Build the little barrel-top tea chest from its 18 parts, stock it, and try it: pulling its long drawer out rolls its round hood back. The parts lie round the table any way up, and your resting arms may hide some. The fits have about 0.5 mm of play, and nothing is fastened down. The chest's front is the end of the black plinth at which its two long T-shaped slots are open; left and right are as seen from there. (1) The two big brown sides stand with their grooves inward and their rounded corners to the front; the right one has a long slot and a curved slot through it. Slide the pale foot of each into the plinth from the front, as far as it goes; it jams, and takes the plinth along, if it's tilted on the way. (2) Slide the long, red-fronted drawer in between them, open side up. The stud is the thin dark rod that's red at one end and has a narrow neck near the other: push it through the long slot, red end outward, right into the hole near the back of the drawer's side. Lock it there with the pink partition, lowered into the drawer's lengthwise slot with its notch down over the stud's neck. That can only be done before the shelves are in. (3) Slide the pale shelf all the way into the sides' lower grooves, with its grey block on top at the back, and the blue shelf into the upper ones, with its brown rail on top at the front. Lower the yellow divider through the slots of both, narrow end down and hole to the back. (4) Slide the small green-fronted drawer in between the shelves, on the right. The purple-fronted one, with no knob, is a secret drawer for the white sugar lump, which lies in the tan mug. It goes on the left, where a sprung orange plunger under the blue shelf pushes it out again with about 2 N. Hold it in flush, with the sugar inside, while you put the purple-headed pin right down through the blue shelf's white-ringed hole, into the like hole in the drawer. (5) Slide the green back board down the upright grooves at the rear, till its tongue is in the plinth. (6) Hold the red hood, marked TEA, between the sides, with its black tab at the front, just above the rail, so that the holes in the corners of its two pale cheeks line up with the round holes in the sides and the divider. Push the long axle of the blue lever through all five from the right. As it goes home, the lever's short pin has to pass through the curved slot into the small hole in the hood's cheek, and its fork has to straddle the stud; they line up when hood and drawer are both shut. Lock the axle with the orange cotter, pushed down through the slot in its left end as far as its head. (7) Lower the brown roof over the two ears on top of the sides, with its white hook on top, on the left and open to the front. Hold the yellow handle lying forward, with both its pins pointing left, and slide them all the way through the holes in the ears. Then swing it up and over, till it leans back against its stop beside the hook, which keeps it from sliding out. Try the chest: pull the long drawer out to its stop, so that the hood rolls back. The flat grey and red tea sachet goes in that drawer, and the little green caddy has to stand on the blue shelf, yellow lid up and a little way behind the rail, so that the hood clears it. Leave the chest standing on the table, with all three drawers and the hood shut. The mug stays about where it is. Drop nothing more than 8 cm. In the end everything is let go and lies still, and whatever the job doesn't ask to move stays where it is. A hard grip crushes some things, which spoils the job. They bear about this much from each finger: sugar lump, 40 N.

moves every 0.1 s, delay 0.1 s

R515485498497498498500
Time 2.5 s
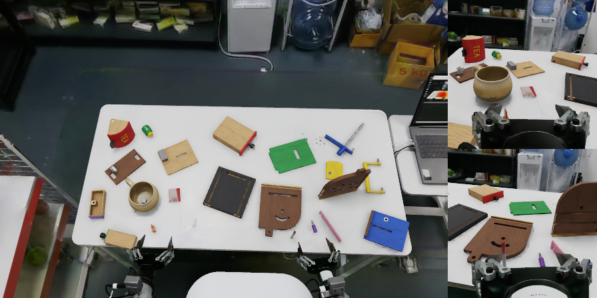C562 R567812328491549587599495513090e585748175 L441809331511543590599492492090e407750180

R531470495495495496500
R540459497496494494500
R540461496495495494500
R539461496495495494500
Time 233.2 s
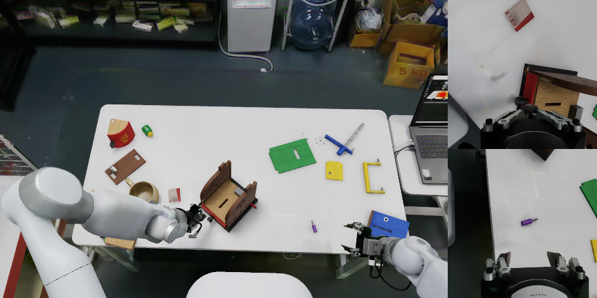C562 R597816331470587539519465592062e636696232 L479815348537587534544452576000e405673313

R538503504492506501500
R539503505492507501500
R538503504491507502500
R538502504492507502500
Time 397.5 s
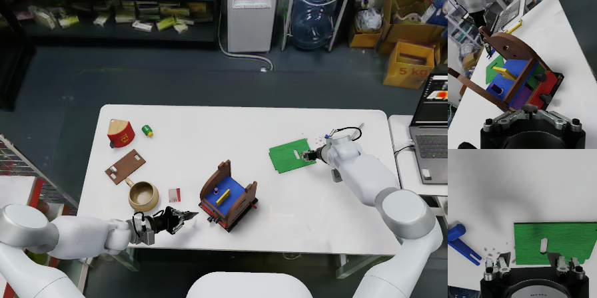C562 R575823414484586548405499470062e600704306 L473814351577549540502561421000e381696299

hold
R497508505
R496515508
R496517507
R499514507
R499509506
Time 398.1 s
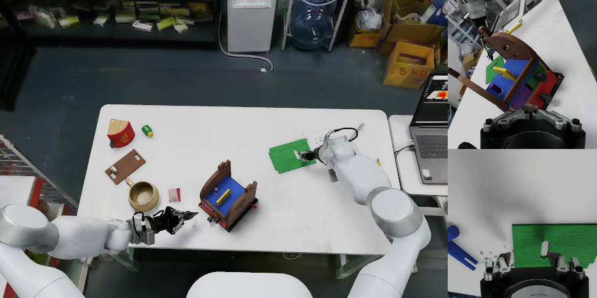C562 R574829416484586548405499470062e596708309 L473814351577549540502561421000e381696299

R498507504
R498506504
R499504502
R499504502
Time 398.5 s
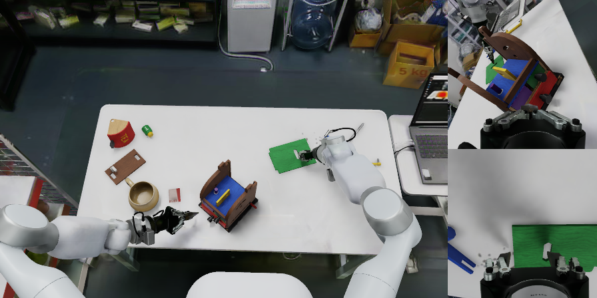C562 R573832418484586548405499470062e593711310 L473814351577549540502561421000e381696299

R498504503
R498504503
R498503502
R499503502
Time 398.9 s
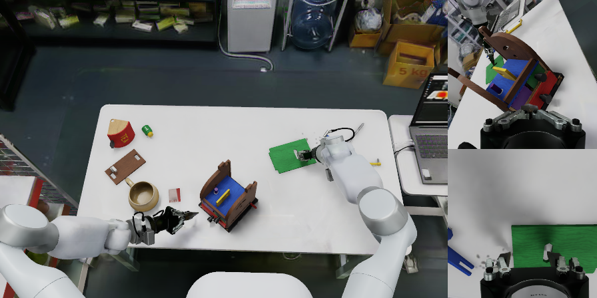C562 R573833419484586548405499470062e591713311 L473814351577549540502561421000e381696299

R498503501
hold
hold
R499499501500500500460
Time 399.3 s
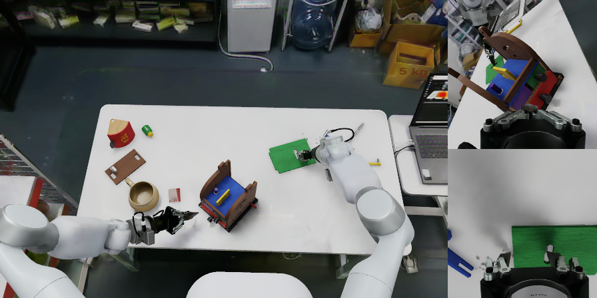C562 R573834419484586548405499470062e591714311 L473814351577549540502561421000e381696299

R499499500500500500460
R499500500500500500460
R499500500500500500460
R500500500500500500460
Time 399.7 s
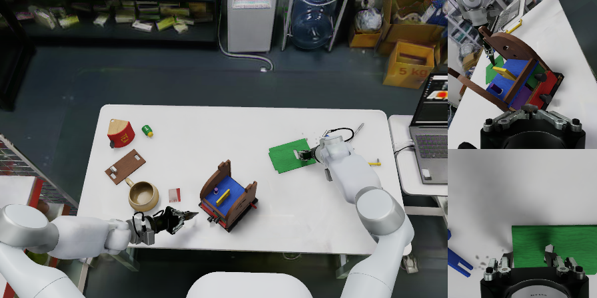C562 R573834419484586548405499470052e591713311 L473814351577549540502561421000e381696299

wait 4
R500487500
R500475500
R501466503
R501466502
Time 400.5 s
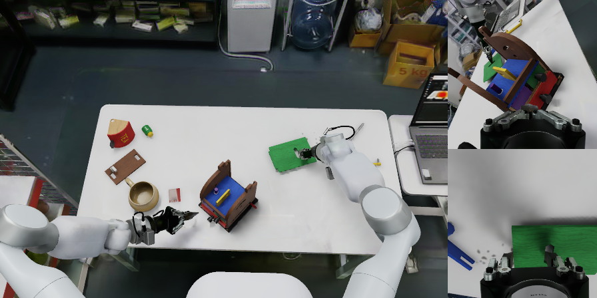C562 R573829419484587548405499470052e593710310 L473814351577549540502561421000e381696299

R498477498500505505490
R497487495499509509490
R498494491498510510490
R498493492499511510490
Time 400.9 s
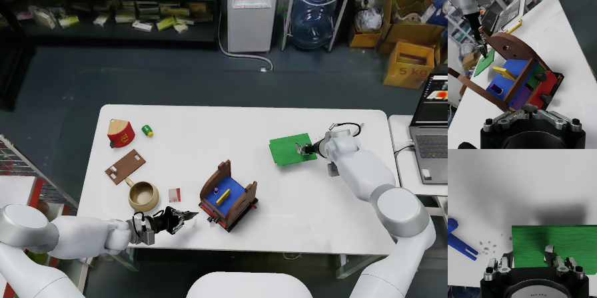C562 R572820417481585549403489480052e599704307 L473814351577549540502561421000e381696299

R498494492498511510490
R498494491498511510490
R499494492498511510490
R500495491497511510490
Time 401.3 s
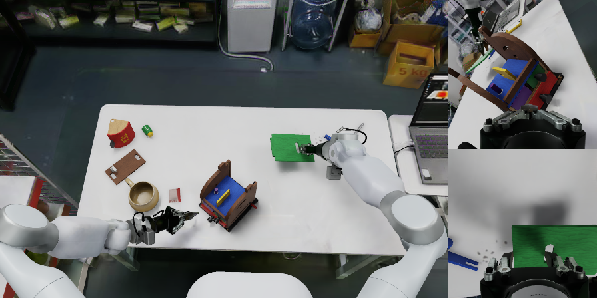C562 R571818415477583550403476495052e605704303 L473814351577549540502561421000e381696299

R500495491497511509490
R501495491497511509490 Le496503496
R501495490497512509490 Le496503496
R502495490496512509490
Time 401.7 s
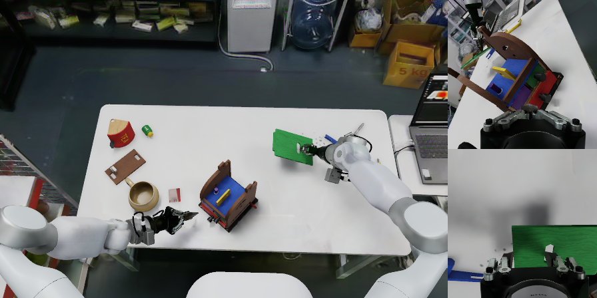C562 R571815411474582551408463513052e609705298 L473814351577550540501561421000e381696299

R501496490496511509490
R502496491496511508490
R502497489496511508490
R501496489496511509490e512506486
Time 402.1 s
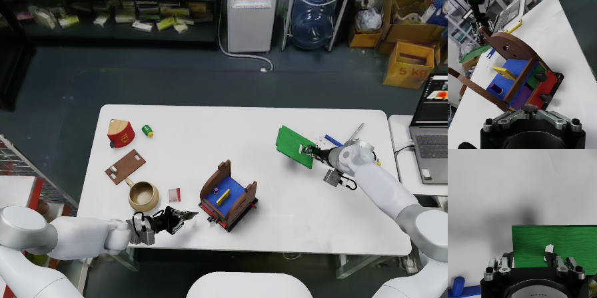C562 R571813407472581551419452532052e614705293 L473814351577549540502561421000e380696298

R502498488495512509490e511507486
R502498489495512509490
R501498488495511508490
R502498488495511508490
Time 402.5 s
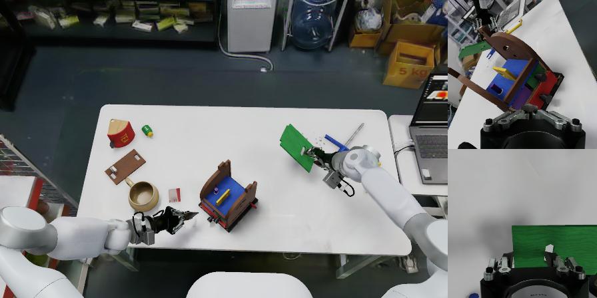C562 R572812403470581550431445547052e618707289 L473814351577549540502561421000e380696298

R501498487495511508490
R502499487494511508490
R500500486494511508490
R501499486494511508490
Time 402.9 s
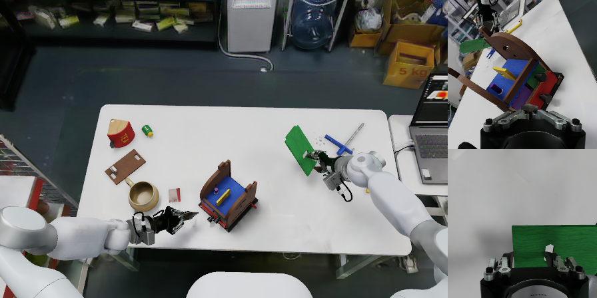C562 R572812398468581549447442562052e621707284 L473814351577549540502561421000e380696298

R500500485494510508490
R500500486494510508490
R499501485493511508490
R499500485493511508490
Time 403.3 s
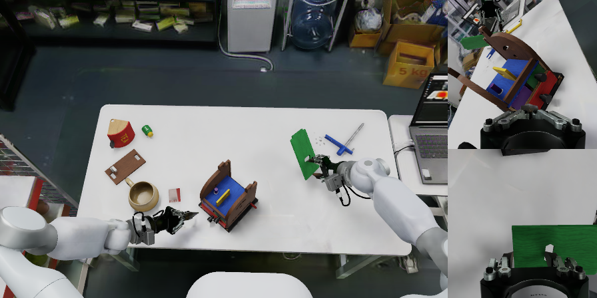C562 R572811391466582547468443576052e624707280 L473814351577549540502561421000e380696298

R498500485494509507490
R499501487495507506490
R499501490495506505490
R500501495497503503490
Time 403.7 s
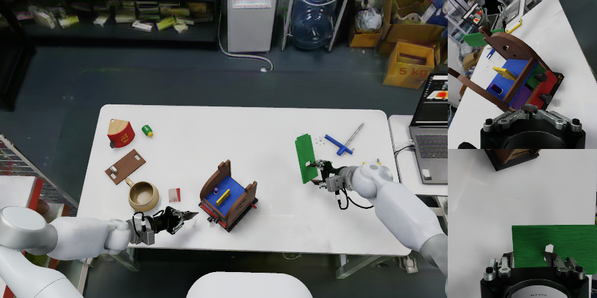C562 R571812386463582544483447583052e625708277 L473814351577549540502561421000e380696298

R499500496498503503490e502505494
R500500493497505503490e503505493
R500500492497505504490
R498500492497504504490
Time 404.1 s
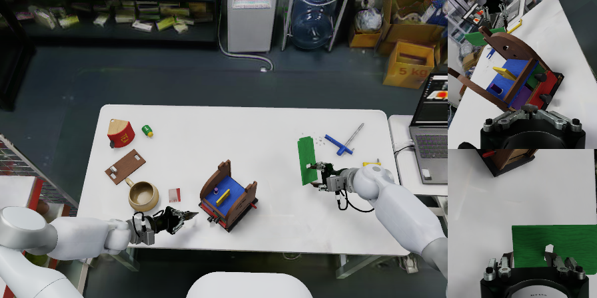C562 R570811384461581543490450586052e626709275 L473814351577549540502561421000e380696298

R500501494497503502490 Le497502496
R500501497 Le497502496
hold
hold
